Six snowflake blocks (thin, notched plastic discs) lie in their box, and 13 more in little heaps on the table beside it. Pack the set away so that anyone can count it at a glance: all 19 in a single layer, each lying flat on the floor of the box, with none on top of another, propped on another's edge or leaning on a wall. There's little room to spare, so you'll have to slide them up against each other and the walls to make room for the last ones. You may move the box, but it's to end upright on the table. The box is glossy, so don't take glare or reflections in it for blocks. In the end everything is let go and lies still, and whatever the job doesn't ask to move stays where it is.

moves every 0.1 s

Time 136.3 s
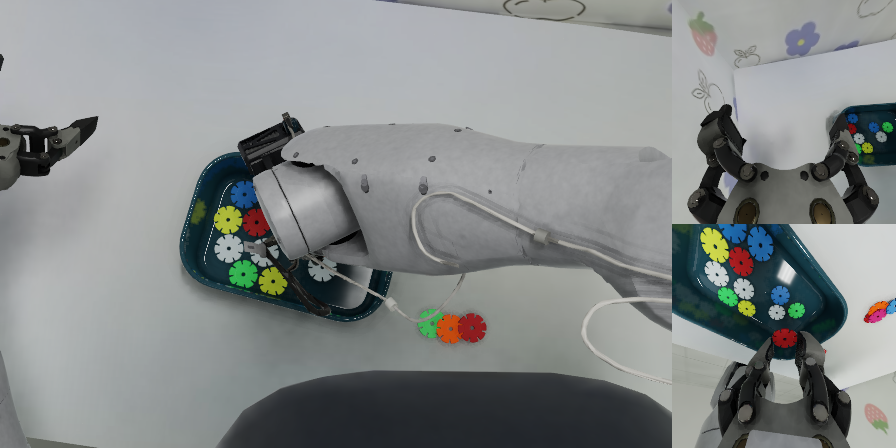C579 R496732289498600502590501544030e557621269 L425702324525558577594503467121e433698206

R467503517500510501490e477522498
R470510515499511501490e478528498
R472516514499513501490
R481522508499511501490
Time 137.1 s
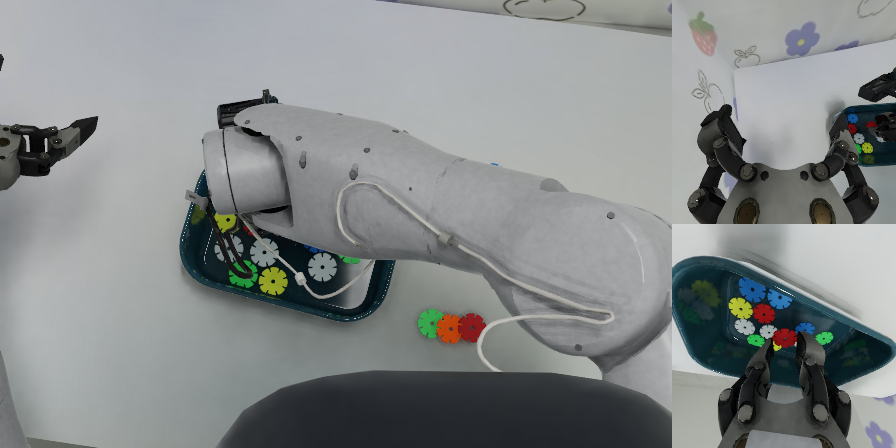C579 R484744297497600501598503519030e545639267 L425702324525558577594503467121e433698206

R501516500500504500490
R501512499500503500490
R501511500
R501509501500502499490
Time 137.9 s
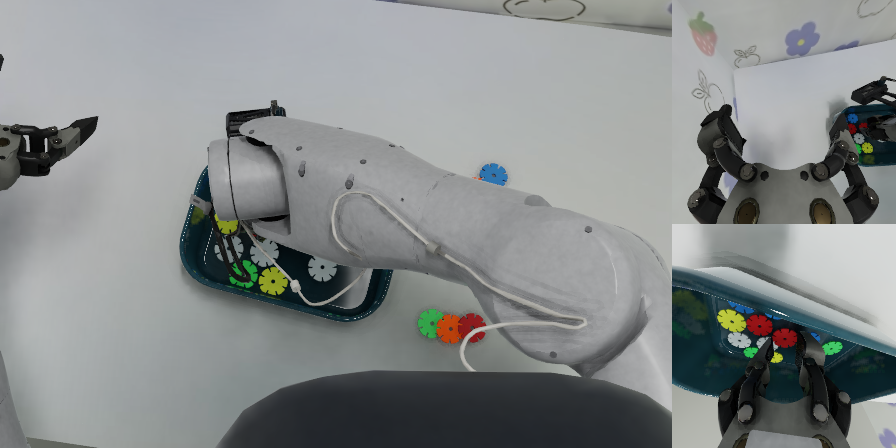C579 R484752296497600500599503514030e543645265 L425702324525558577594503467121e433698206

R501507502
R501504501
R501502501
hold
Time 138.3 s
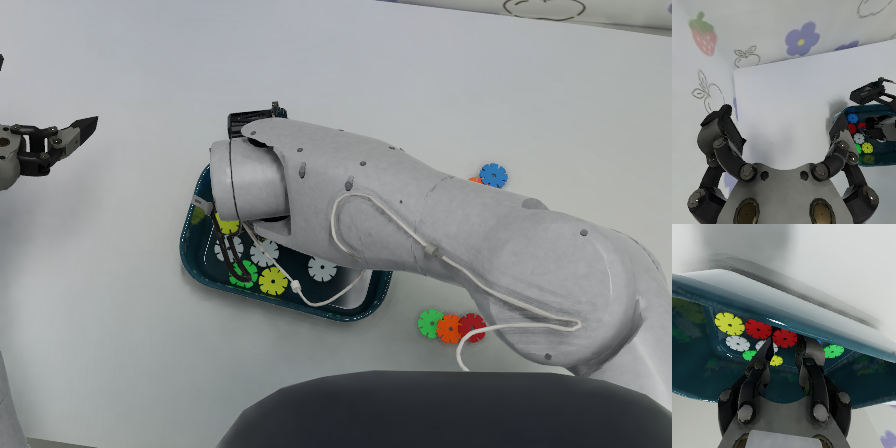C579 R484753297497600500599503514030e543646265 L425702324525558577594503467121e433698206

hold
R500500501500500500514
hold
hold
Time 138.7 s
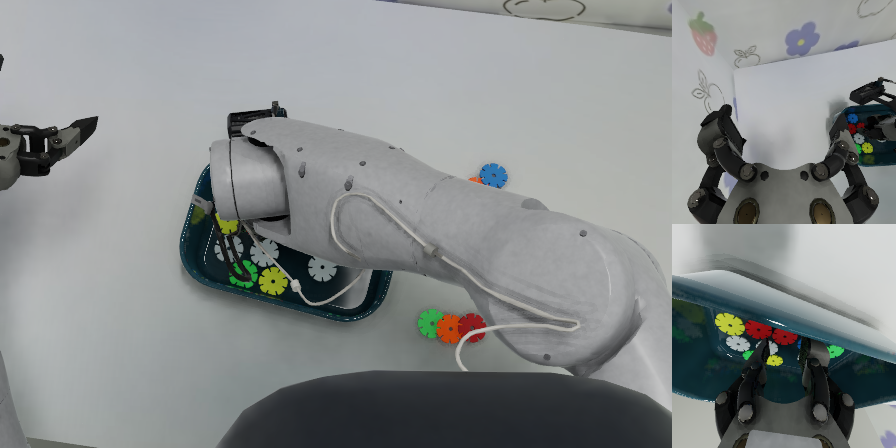C579 R484753297497600500599503514042e543646265 L425702324525558577594503467121e433698206

R501500500500500500492
R501494501500500500491
R500488501500500500494
R499470501501499501506
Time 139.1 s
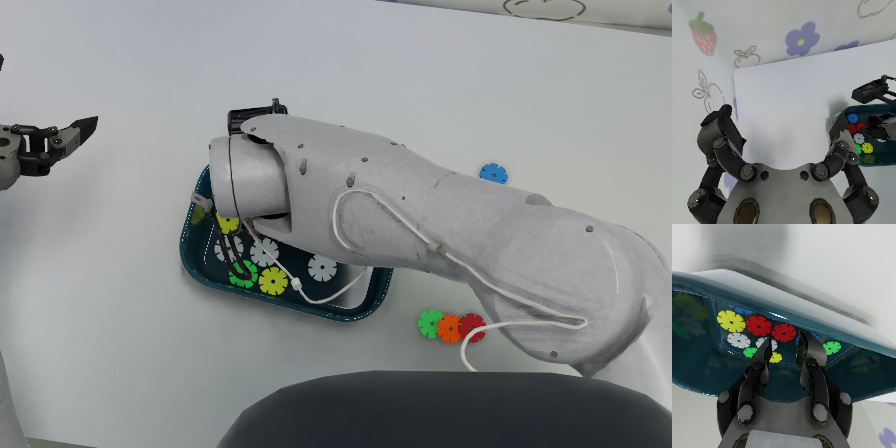C579 R484750297497600500599503514035e544643266 L425702324525558577594503467121e433698206

R499457500500498501506
R508454498501497502500
R518458494501497502500
R527473489500497502500
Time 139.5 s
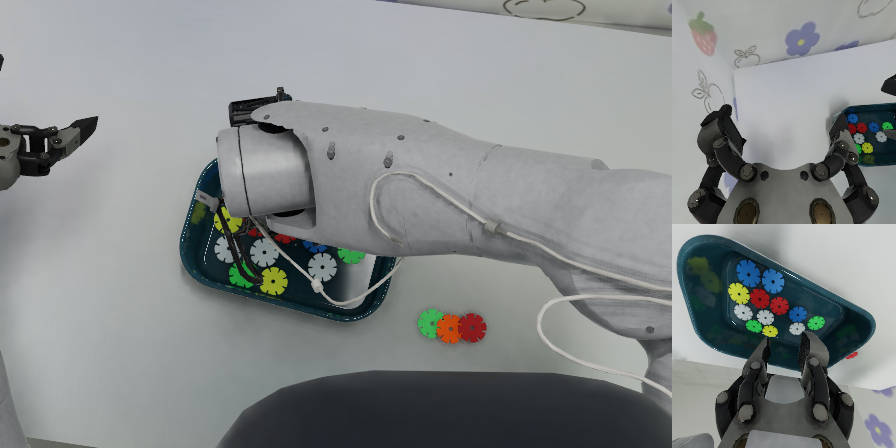C579 R488734294495600501598505518039e554631269 L425702324525558577594503467121e433698206

R530485489
R533495485500499501500
R532497484500498502500
R533498483e530482499
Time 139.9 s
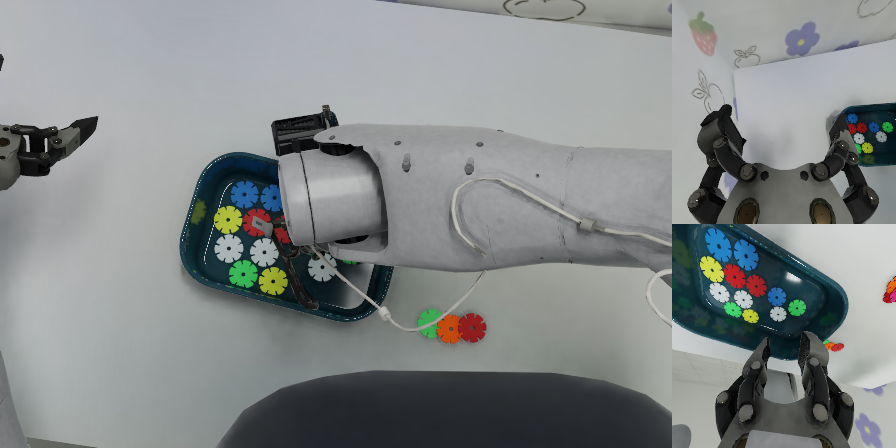C579 R500732287493600501598507521039e569627270 L425702324525558577594503467121e433698206

R534499485500498501500e526479497
R536499487
R535499485501499501500
R534499484500498501500
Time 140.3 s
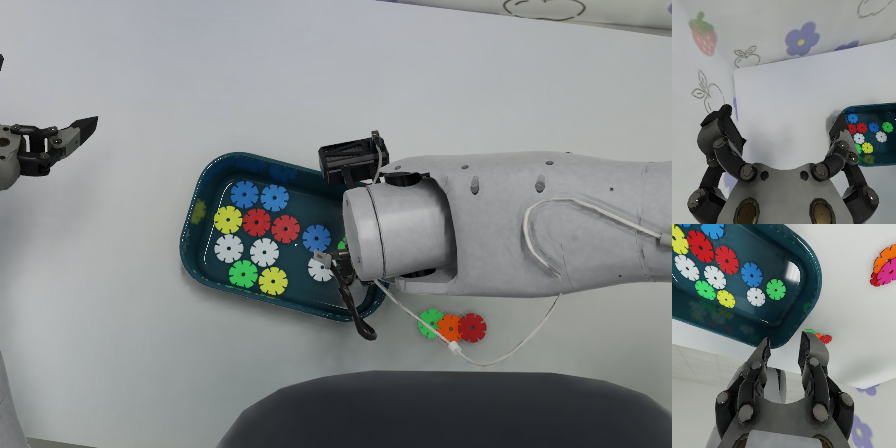C579 R513732281491600502597508524039e579621268 L425702324525558577594503467121e433698206

R535500484500498501500e525482492
R534500485e522482491
R536501485500499500500
R533506485500498501500
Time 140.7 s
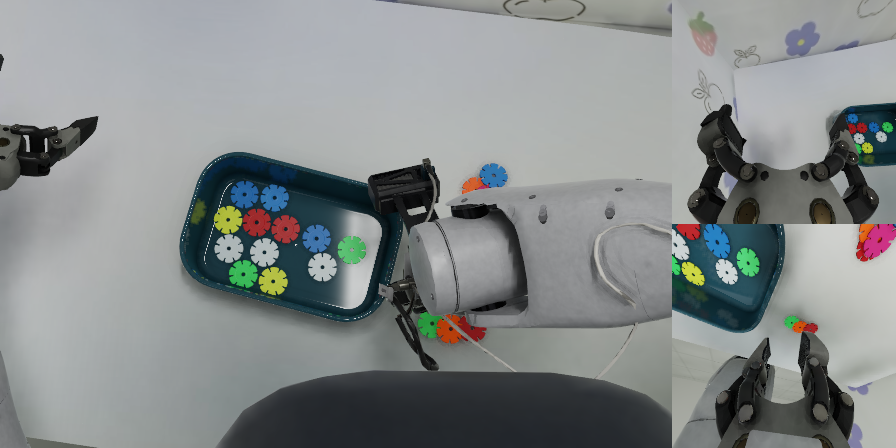C579 R526732274490599502596509527039e589616265 L425702324525558577594503467121e433698206

R532510486501498501500
R528516486
R524519488499499501500
R517520490
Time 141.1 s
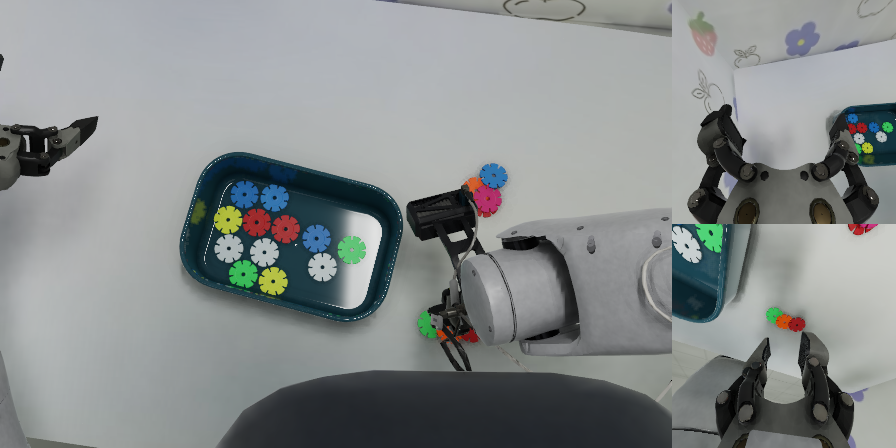C579 R535739269488599502595511529039e596618262 L425702324525558577594503467121e433698206

R514519493500499500500
R509516495
R508514496
R506511497
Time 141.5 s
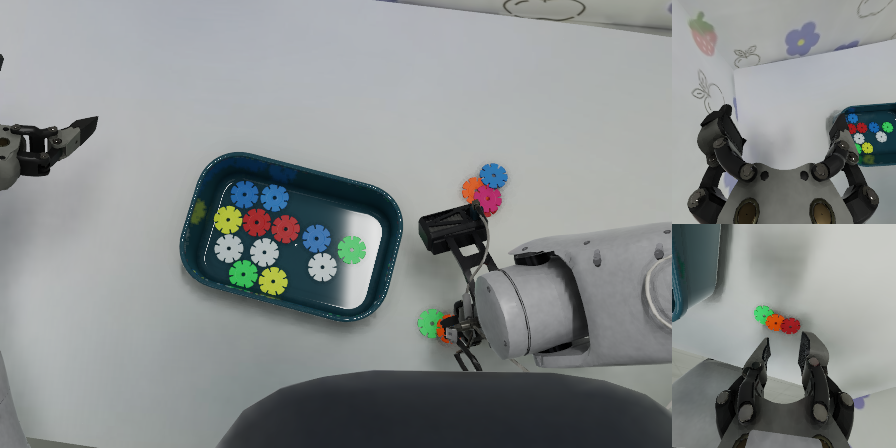C579 R539745267488599502595511530039e597621262 L425702324525558577594503467121e433698206

R505510498
R504508499
R504507499
R503505499
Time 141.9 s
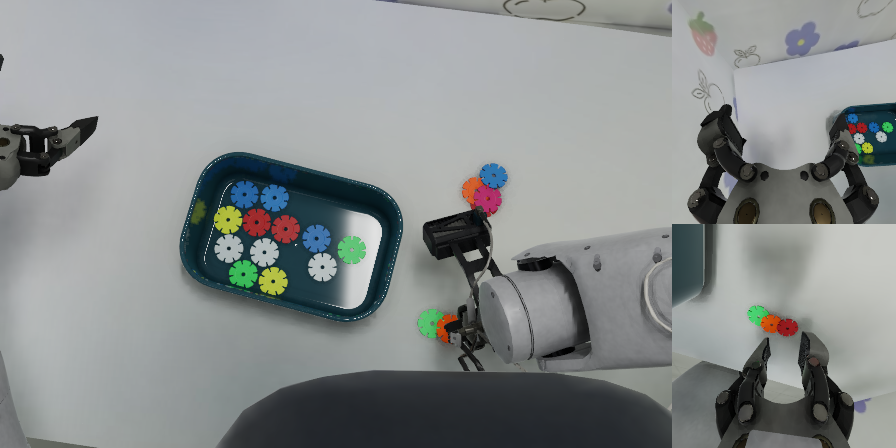C579 R540747266488599502595511530039e597623263 L425702324525558577594503467121e433698206

R502505500500500501500
R502506500
R503504500
R502504500
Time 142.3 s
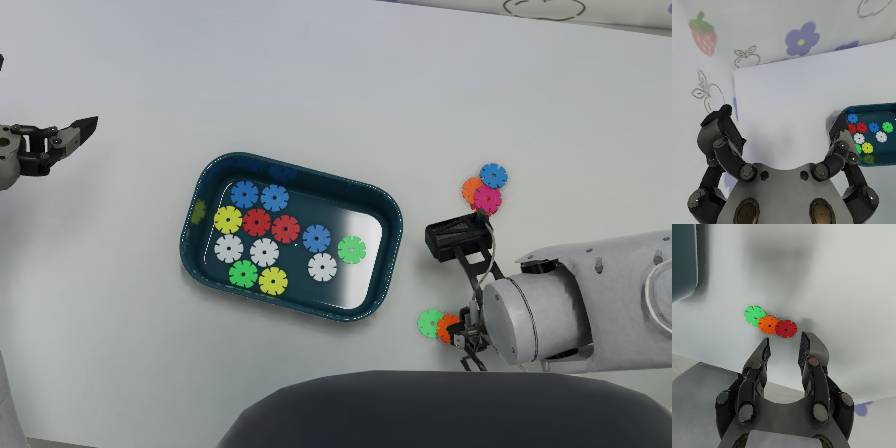C579 R540749266487599502595512530039e597624263 L425702324525558577594503467121e433698206

R501505501
R501504500
R500502500
hold
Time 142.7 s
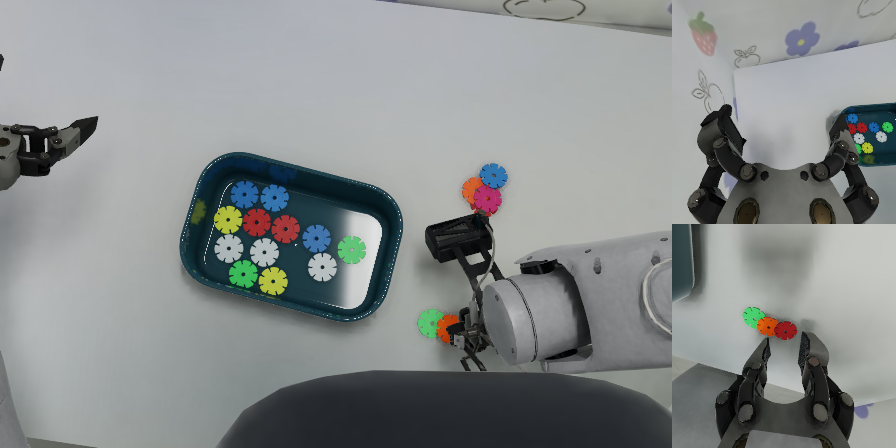C579 R541750266487599502595512530039e597625263 L425702324525558577594503467121e433698206

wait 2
R500505501
R500510501
R499511501
R499510500
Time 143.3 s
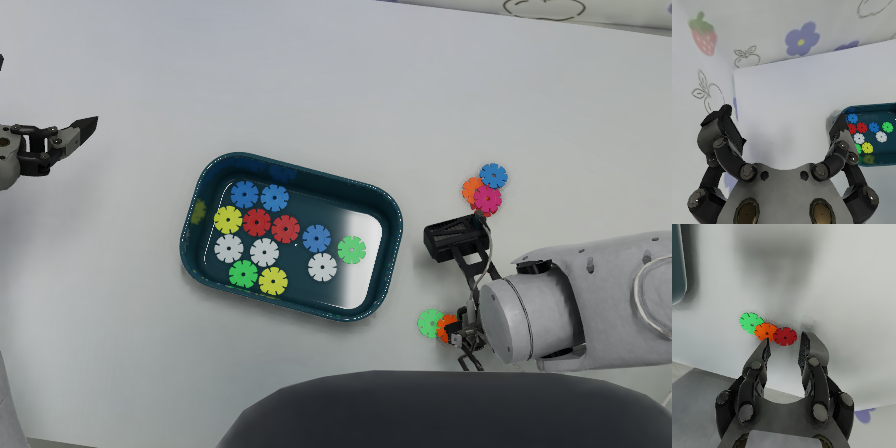C579 R540753267487599502595512530039e596627263 L425702324525558577594503467121e433698206

R500506500500499500482
R500503500500499500482
R501501500500500499488
R501500500500500499492
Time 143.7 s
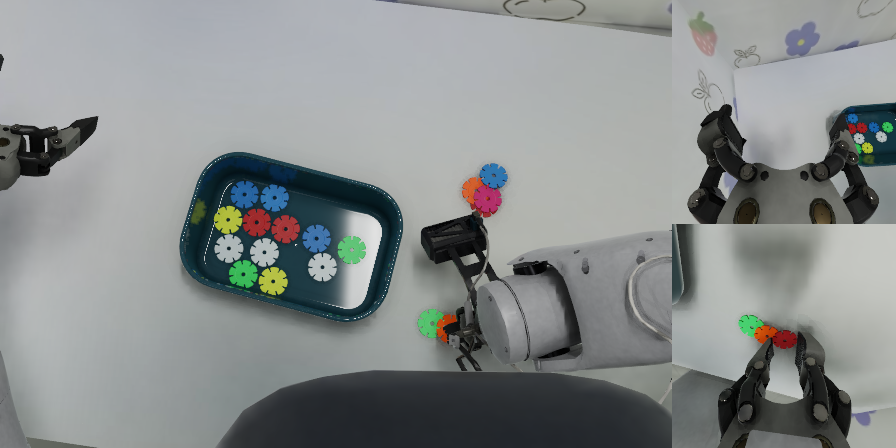C579 R540754267487599502594511531030e595628264 L425702324525558577594503467121e433698206

R501500500500500500492
R501501500500500500492
R501496500
R502490500
R503479499
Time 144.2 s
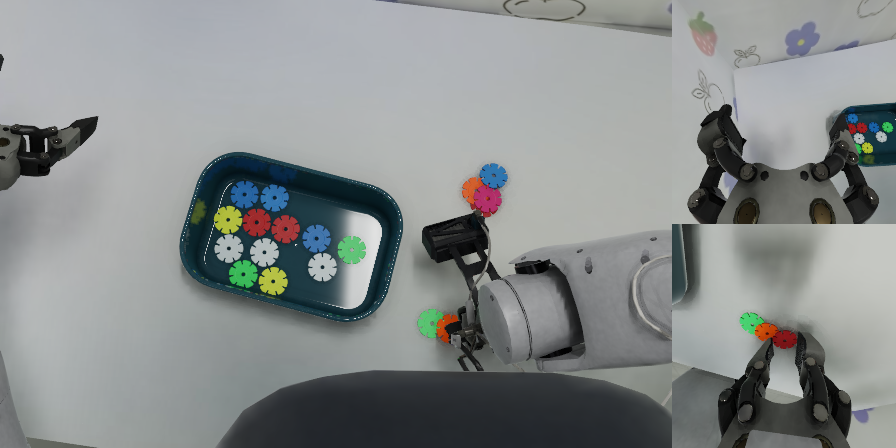C579 R541752267487599502594511531030e596626263 L425702324525558577594503467121e433698206

R503472499
R502480500e512489493
R500492501e508498496
hold
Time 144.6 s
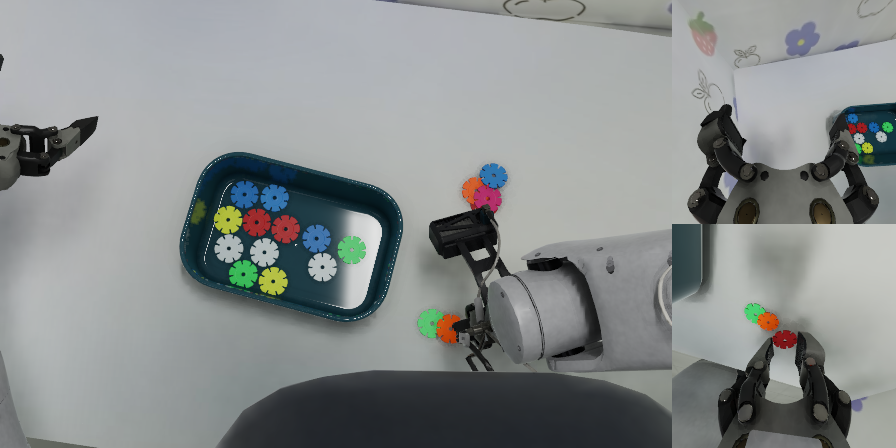C579 R542746267488599503594511531030e599622261 L425702324525558577594503467121e433698206

hold
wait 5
R497494502500502500490
R494489504500503500490
R485477511501507499490
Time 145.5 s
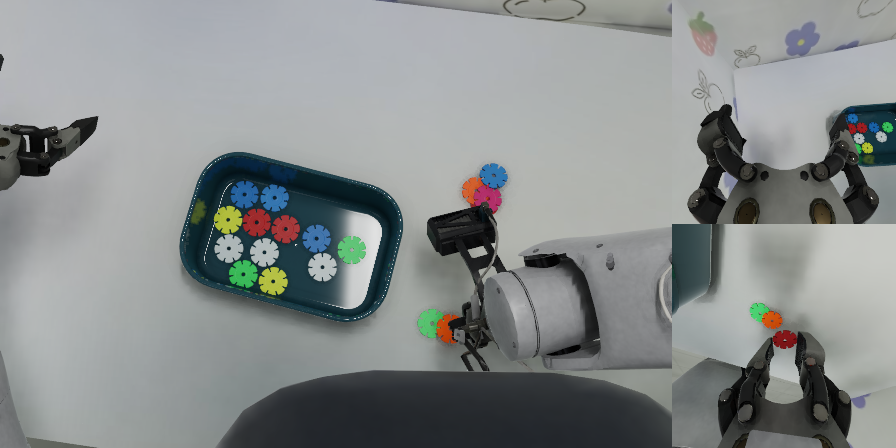C579 R540743267489599502596510527030e599621261 L425702324525558577594503467121e433698206

R479468515501511498490
R471470519502510500490
R470478520503510500490
R469487521502510499490e473496510
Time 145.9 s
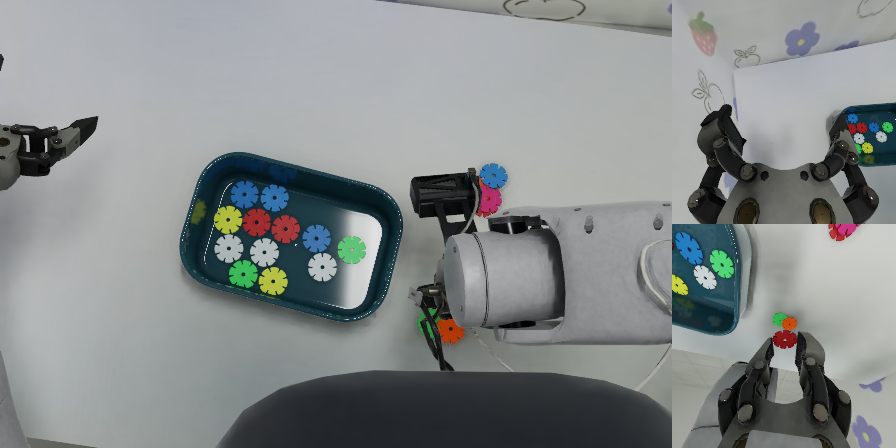C579 R530733274491599505599508511030e596620263 L425702324525558577594503467121e433698206

R467493519501509500490e467496512
R467496522503508499490
R467499521503509499490
R466501519502509499490
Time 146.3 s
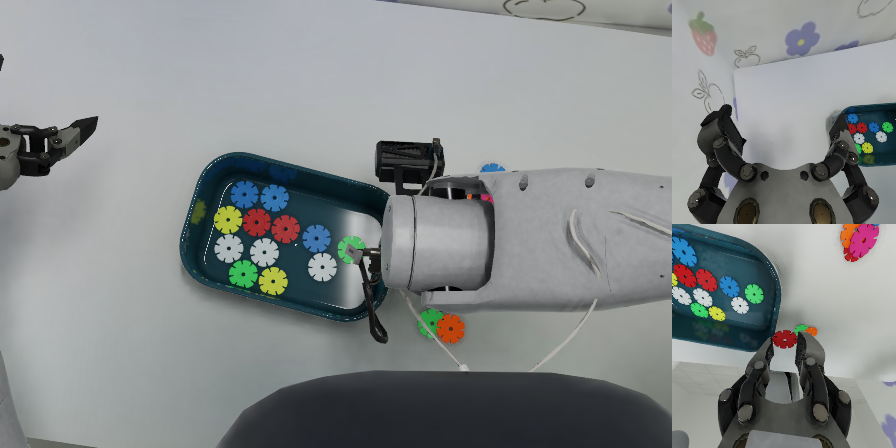C579 R518731282494599508600506497030e584621267 L425702324525558577594503467121e433698206

R467501519501509499490e462500507
R466500519501509500490e459496505
R469499522503508498490
R469500521503509498490
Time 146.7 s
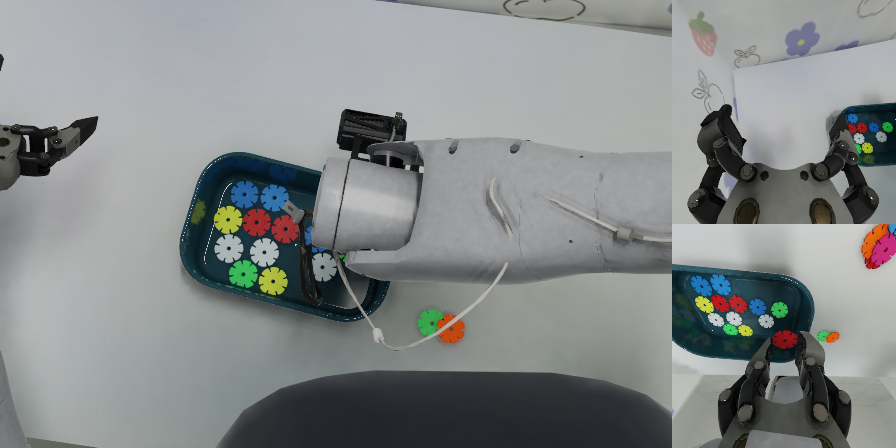C579 R506731290497599510599505484030e570622269 L425702324525558577594503467121e433698206

R466500519502509500490
R466501518502509500490e459500497
R467501519502509500490e456497494
R471505523504509498490
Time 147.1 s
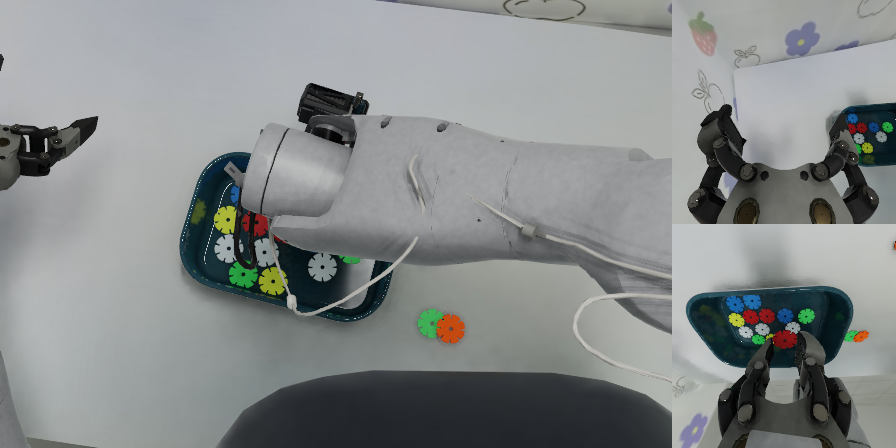C579 R493732298498599512595505470030e556625269 L425702324525558577594503467121e433698206

R472510523504512498490
R482521515503512499490
R491527511503510500490e477522494
R501527506502508499490e485517495
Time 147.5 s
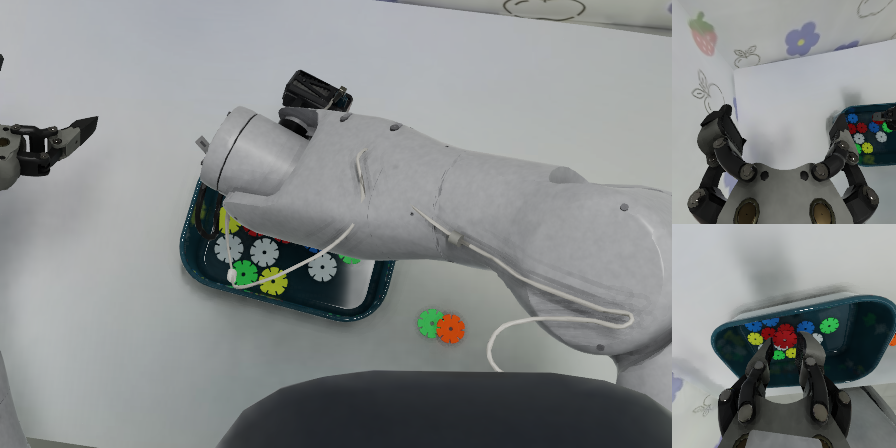C579 R487740304501599516589506456030e546632267 L425702324525558577594503467121e433698206

R504523506502506498490
R504519503501505499490
R504516503501504500490
R503513502
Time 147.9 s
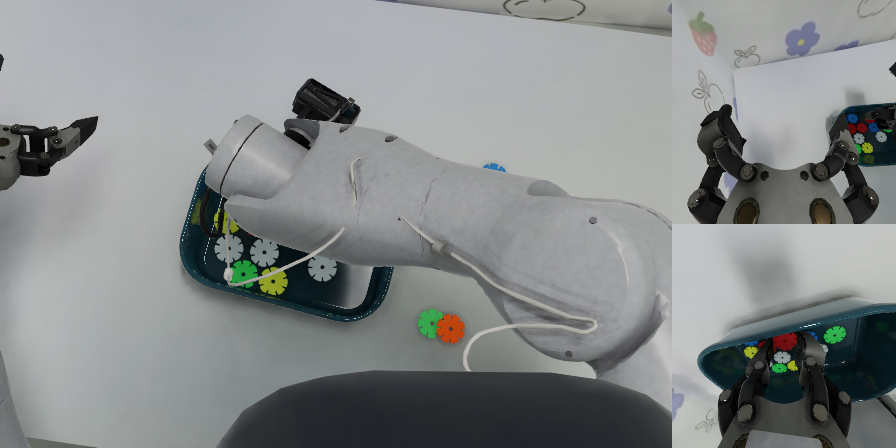C579 R488747305503599517587506450030e544638266 L425702324525558577594503467121e433698206

R504511503501502499490
R503509503
R502508502501502500490
R501505502
